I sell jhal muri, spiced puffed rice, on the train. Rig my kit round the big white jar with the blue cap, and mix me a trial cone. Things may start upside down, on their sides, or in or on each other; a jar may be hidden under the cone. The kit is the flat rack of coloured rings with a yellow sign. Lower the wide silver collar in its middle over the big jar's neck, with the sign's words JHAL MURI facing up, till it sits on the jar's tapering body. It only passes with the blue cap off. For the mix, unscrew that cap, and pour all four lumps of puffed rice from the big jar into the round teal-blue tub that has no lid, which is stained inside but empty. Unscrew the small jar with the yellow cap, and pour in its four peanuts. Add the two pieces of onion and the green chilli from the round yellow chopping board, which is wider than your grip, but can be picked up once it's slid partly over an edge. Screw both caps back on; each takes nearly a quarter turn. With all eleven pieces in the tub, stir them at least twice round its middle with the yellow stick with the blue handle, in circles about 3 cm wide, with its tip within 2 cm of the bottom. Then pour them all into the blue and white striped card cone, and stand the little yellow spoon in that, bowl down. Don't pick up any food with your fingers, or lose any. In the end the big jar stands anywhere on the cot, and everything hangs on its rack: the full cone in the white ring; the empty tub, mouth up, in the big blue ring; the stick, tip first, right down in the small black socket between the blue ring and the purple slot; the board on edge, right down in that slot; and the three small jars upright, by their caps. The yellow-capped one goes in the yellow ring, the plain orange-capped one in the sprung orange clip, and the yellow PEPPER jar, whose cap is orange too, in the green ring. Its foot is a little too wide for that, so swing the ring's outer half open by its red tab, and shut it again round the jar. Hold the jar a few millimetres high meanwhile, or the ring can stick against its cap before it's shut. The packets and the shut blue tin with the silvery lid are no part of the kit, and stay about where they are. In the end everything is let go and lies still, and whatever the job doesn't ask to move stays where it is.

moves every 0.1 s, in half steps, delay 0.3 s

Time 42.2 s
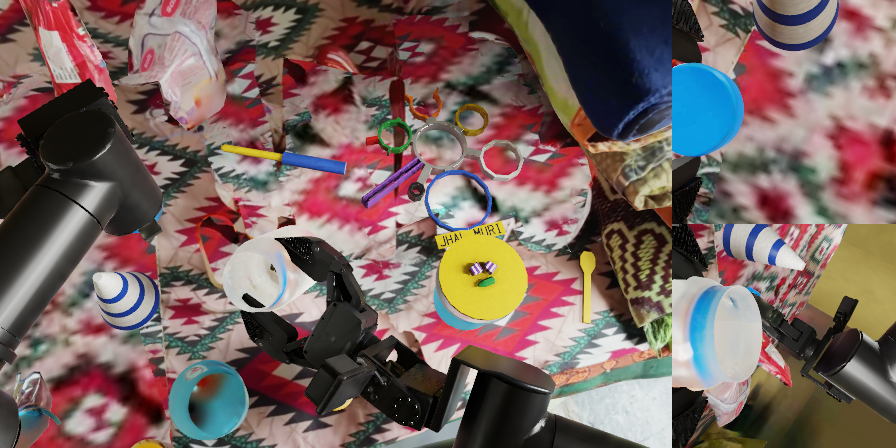C569 R477678303423511563548446569074e602648229 L431706331499600500440500580077e427619254

R477482483518490492490 L509504498
R483482486516490493490 L505504497
R484480488515492495490 L504504499
R482480490515492497490 L504504499
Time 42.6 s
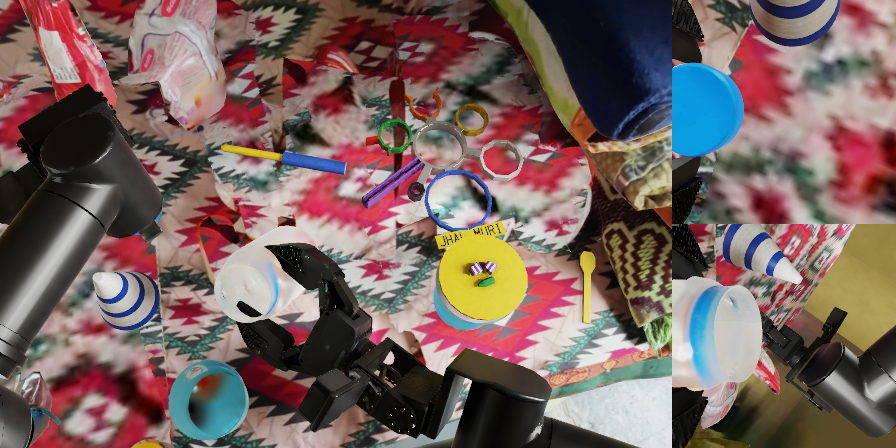C569 R474678300421511560543439567074e602648229 L430707331499600500439499579077e429621254

R482480490515492497490 L505504497
R485480493513494497490 L506502499
R485480493511494498490 L504502499
R485478493511494498490 L504502499
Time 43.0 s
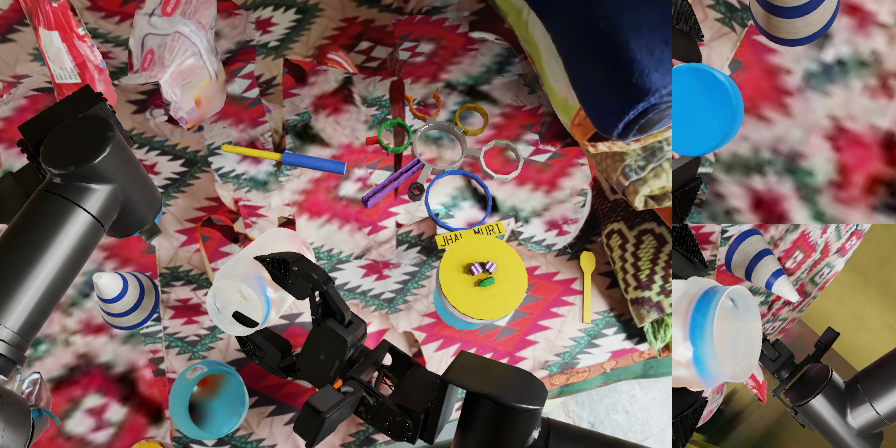C569 R472678297418511556534430563074e602648231 L431707331500600500439500579077e429621254

R489478495510496500490 L504502499
R489478495510496500490 L504502499
R489478495510496500490 L504502499
R488480497510496500490 L504502499
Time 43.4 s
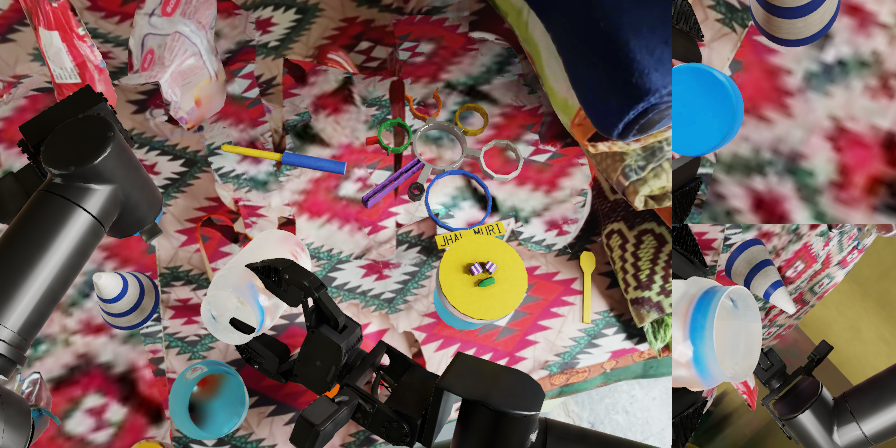C569 R470679295417512554529426561074e602648232 L431707331500600500439500579077e429621254

R489480495510496500490 L504502499
R489482495510496500490 L504502499
R489482495509496498490
R488482497509496498490
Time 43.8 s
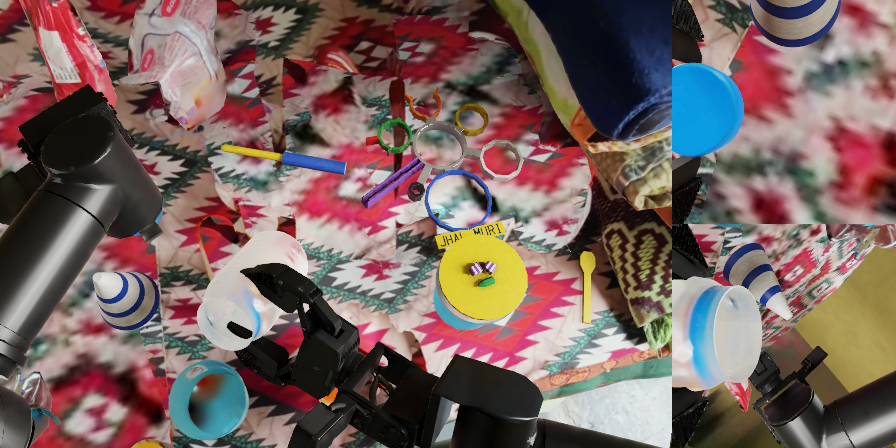C569 R469679293416511552526423558074e602648233 L431707331500600500439500579077e429621254

R486478497510494500490
R487476495510494500490
R489480495510496500490
R490480498508498502490
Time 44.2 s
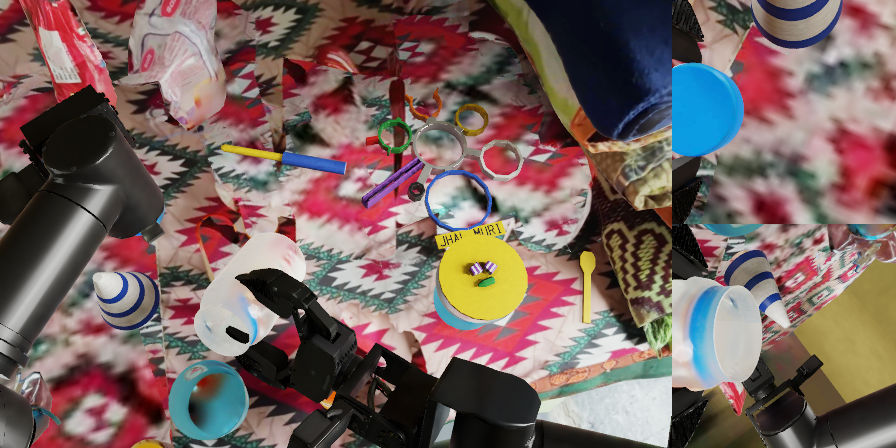C569 R468679292415512551522420556074e602648233 L431707331500600500439500579077e429621254

R491478502505498503490
R493478505
R493478505
R493478503
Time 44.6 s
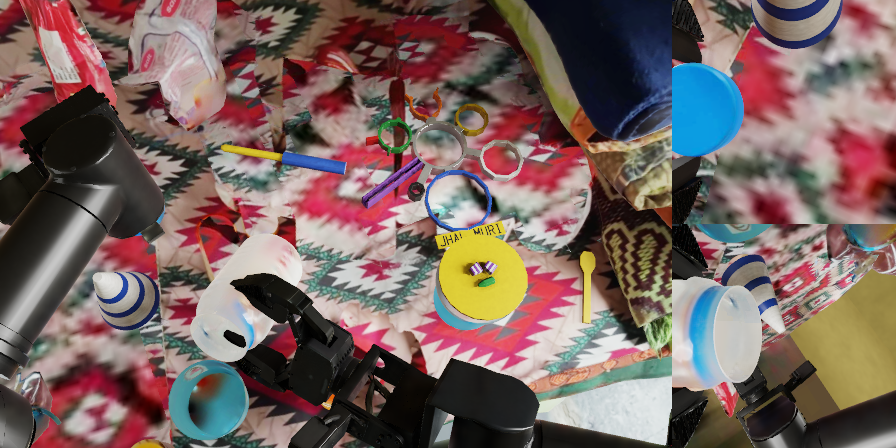C569 R468679291414513549519418554074e602648234 L431707331500600500439500579077e429621254

R493478503
R495482503
R495484503
R495484503
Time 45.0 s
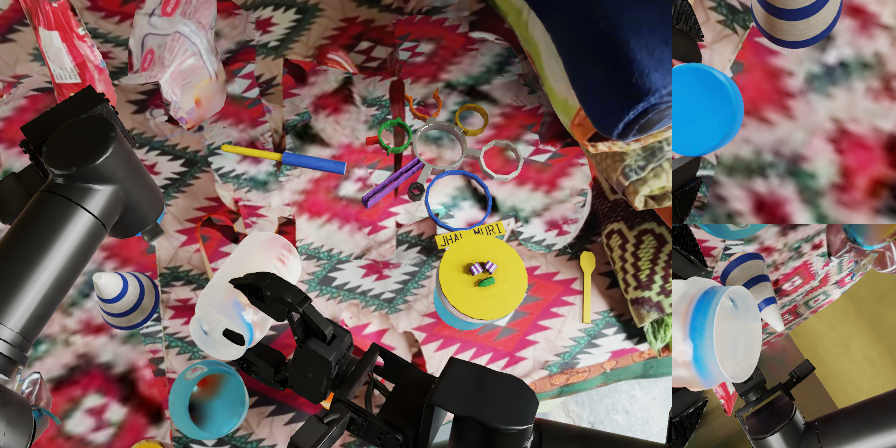C569 R467679291414512549519418554074e602648234 L431707331500600500439500579077e429621254

R495484503
R495484503
R493482494519500498490
R489482485532500493490
R486494478535500489490
R487502477536500488490
R489504477536500488490
R487504475536500488490
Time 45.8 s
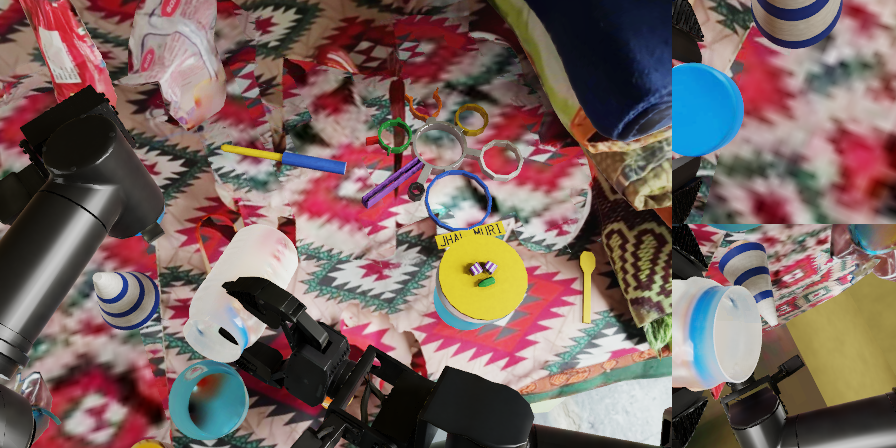C569 R466676289414506551515408537074e600648234 L431707331500600500439500579077e429621254

R489506477534500487490
R490504479530500486490
R493502484527502490490
R495502487525502491490
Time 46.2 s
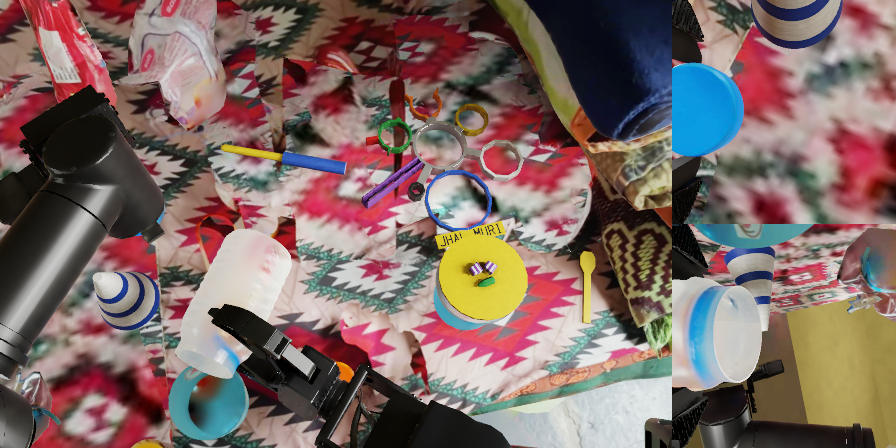C569 R464677285414502551507401515074e598650234 L431707331500600500439500579077e429621254

R495502487525500491490
R495502487523500491490
R494500488523500491490
R496500489523502491490
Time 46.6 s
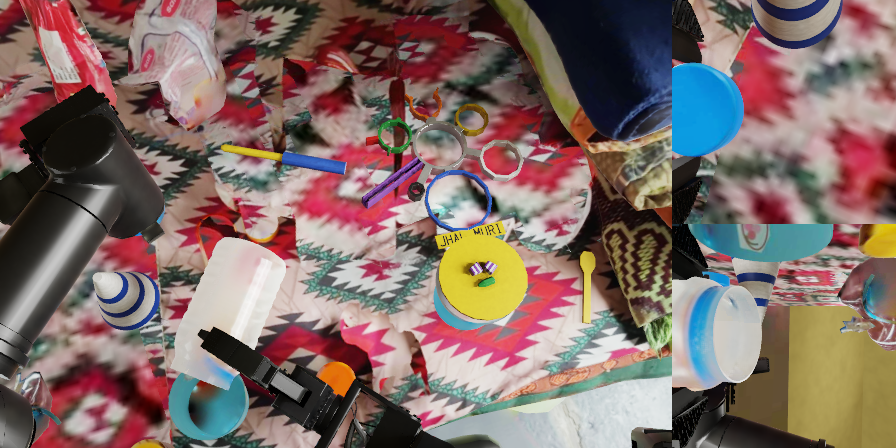C569 R462677281414498551498400493074e595651233 L431707331500600500439500579077e429621254

R496500491523502491490
R496500491523500491490
R497500495513500495490
R498498498513502497490
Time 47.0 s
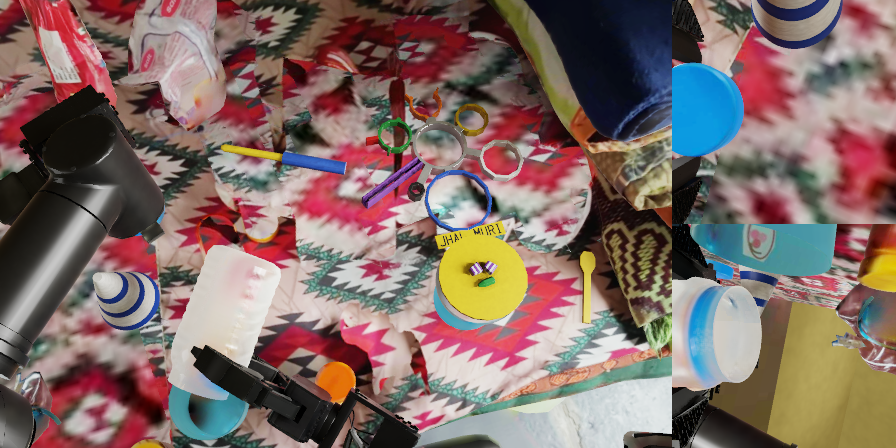C569 R461677279414496551491403477074e594651232 L431707331500600500439500579077e429621254

R497496495517502496490
R497498493515500495490
R499500494514500493490
R499496496518502494490
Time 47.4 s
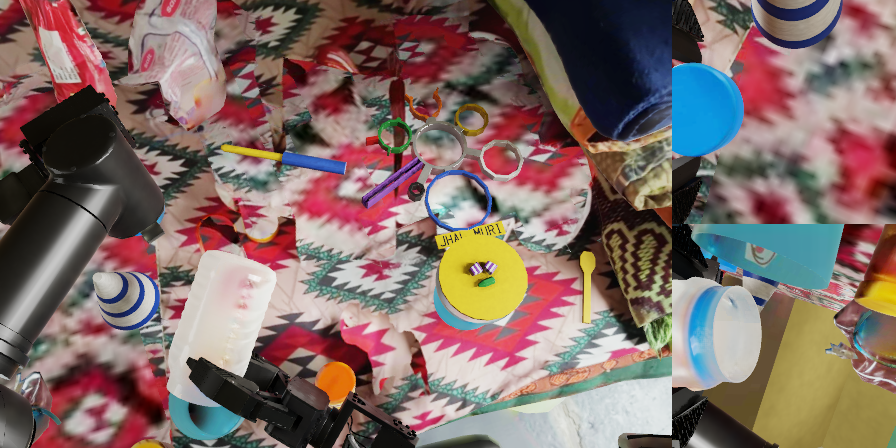C569 R460677277414493550488407466074e592652232 L431707331500600500439500579077e429621254

R499496496515502495490e492504490
R497498495515502495490
R497500493516502493490
R499500494513502495490
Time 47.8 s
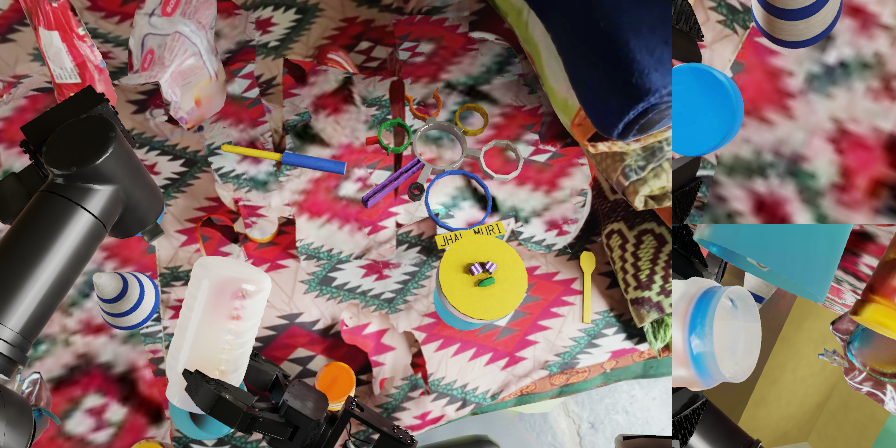C569 R460677276413492549484411458074e591652232 L431707331500600500439500579077e429621254

R499498494515500495490
R497496493517500496490
R499496496513502497490
R500496498509502498490
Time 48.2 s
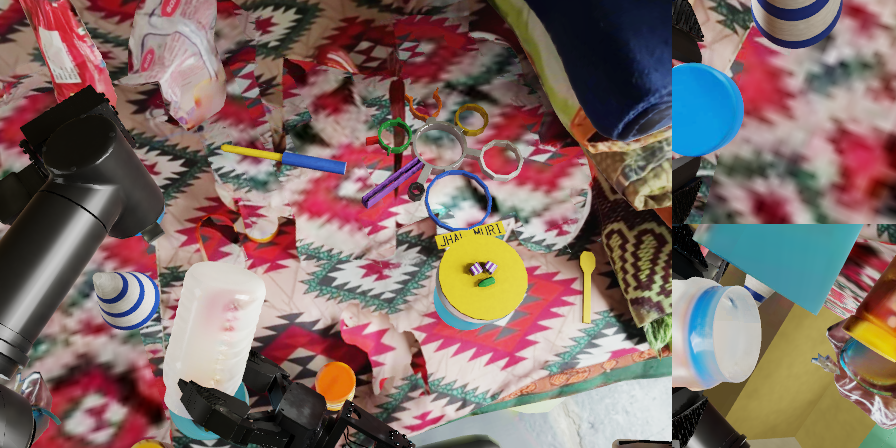C569 R459678274413491549480417449074e590653231 L431707331500600500439500579077e429621254

R500496500
R500496502
R502494502
R502494502
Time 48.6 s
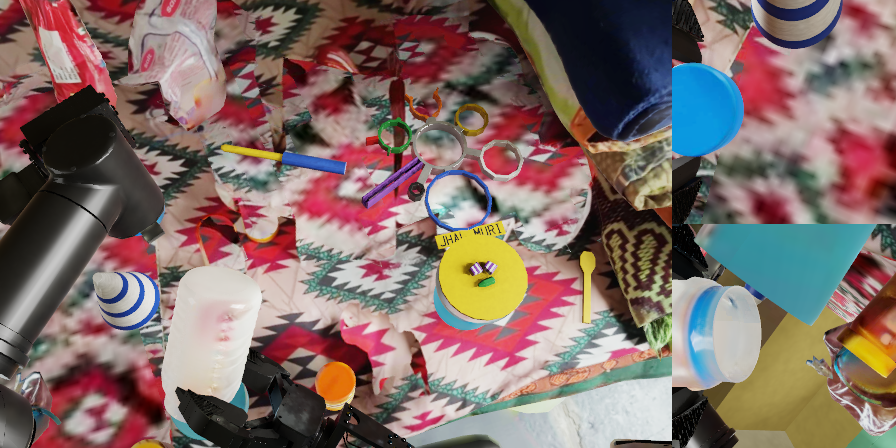C569 R459678273413490548477422442074e589653231 L431707331500600500439500579077e429621254

R502494502
R502494502
R502494502
R502494502
R500494500
hold
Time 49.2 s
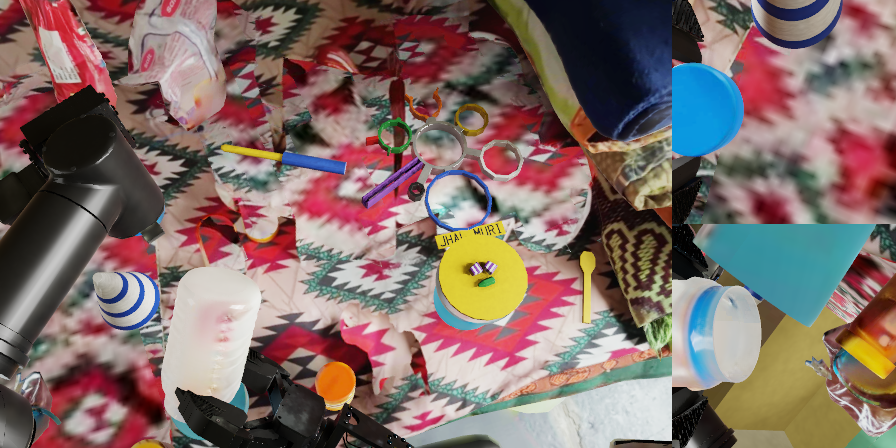C569 R459678273413490548477422442074e589653231 L431707331500600500439500579077e429621254

hold
hold
R502494509484500507490 L500508500
R507490516468500513490 L500518500
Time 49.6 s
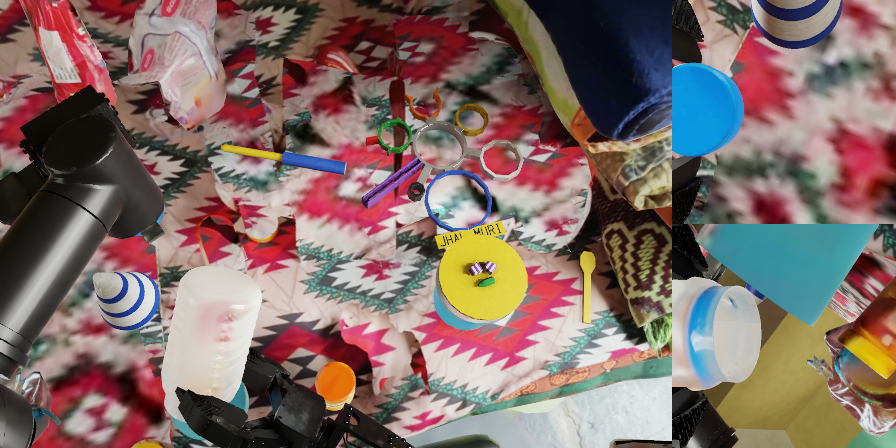C569 R459677273413489548477422442074e590653232 L431707331500600500439500579077e429621254

R508488518464500514490 L500522498
R509490516466500515490 L500522498
R507494514466500515490 L500520498
R507496516464500514490 L502520498
R509496516464498516490 L502522498498500500490
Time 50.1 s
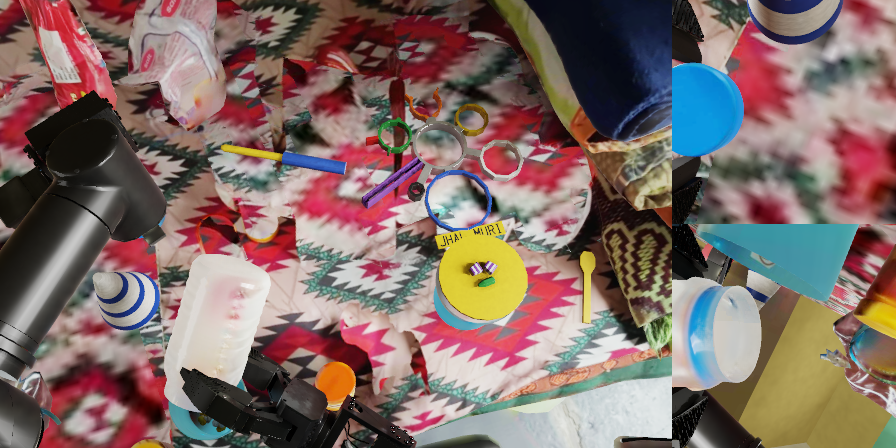C569 R460676277414493550484410460074e591652232 L431710331500600500439500579077e431622254

R509494516465498517490 L502522498
R508496518466500515490 L502512500
R509494516466500515490
R510492519465500517490
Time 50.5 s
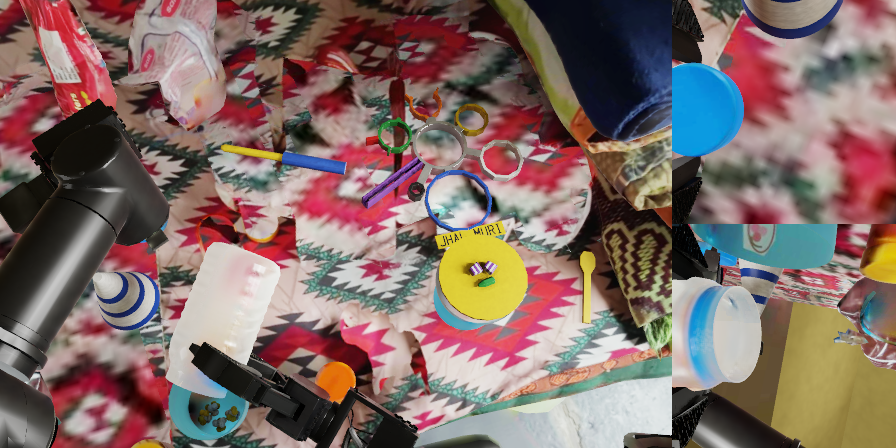C569 R462676280415497552494401486074e594651232 L431715331500600500439500579077e433623255

R510490521465500517490
R509490523465500517490
R511490523465500517490
R513490525470502516490
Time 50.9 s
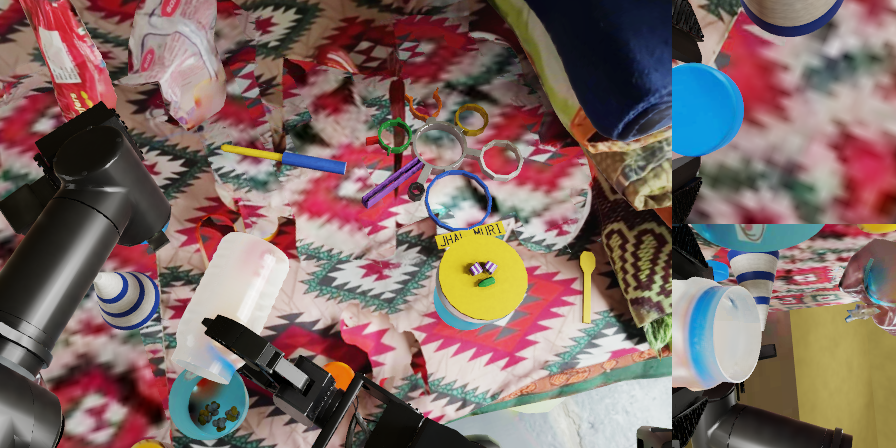C569 R464676285415502553507401515074e597650233 L431716331500600499439500579077e434623255

R513490525472504516490
R508494518480502514490
R510496519483504513490
R512498521476506515490e500502484
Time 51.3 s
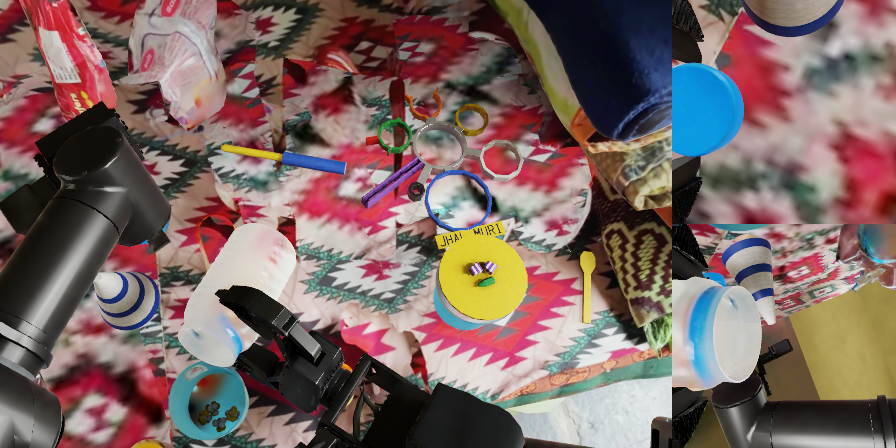C569 R466675290416506554518409538074e599649233 L431716331500600499439500579077e434623255

R512498519478506514490
R510494519480504514490
R511496523478506516490
R510494521480506514490
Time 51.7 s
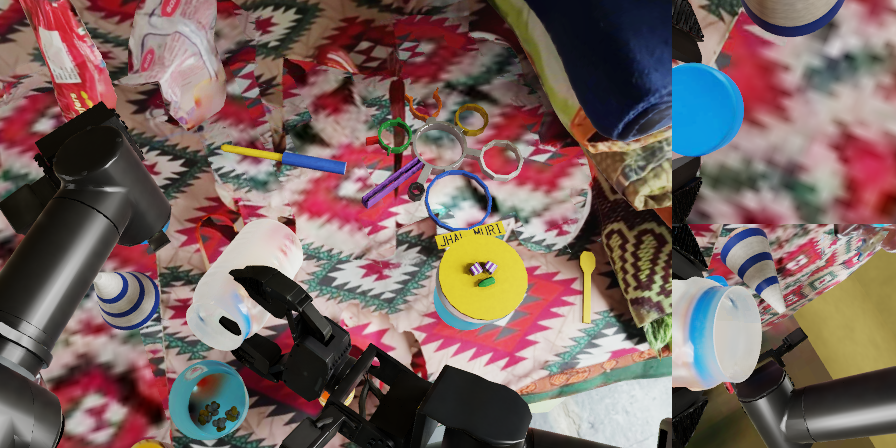C569 R468675294417506556526416548074e600649232 L431716331500600499439500579077e434623255

R510496521478504516490
R510496521476504517490
R510496521480506514490
R510496521480506514490
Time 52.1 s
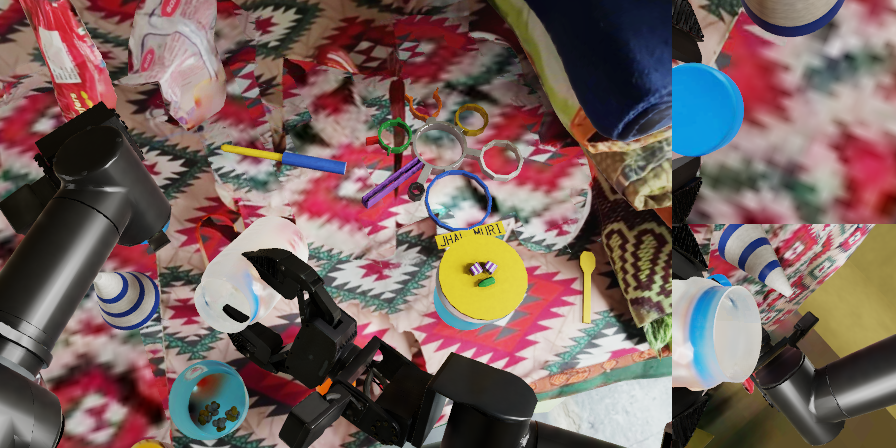C569 R470675299419507558537429560074e599649230 L431716331500600499439500579077e434623255

R510496521476506517490
R510496521480504514490
R510494521480504514490
R511494523478506517490
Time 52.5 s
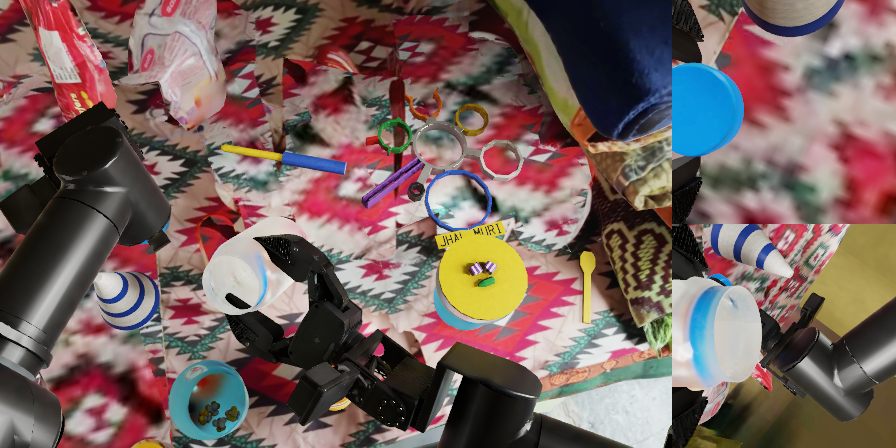C569 R472675304421509561547444568074e599650229 L431716331500600499439500579077e434623255

R510492521480506516490
R510494521480506516490
R511496523478506517490
R510494521480506514490
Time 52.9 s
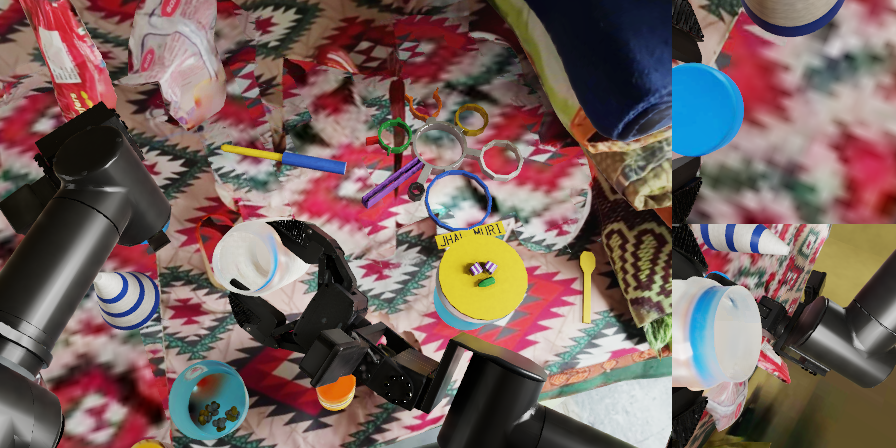C569 R474675309423511563554459573074e598650227 L431716331500600499439500579077e434623255

R510492521480506514490e489504483
R508492518480504514490
R510492519482504514490
R509492514488504510490
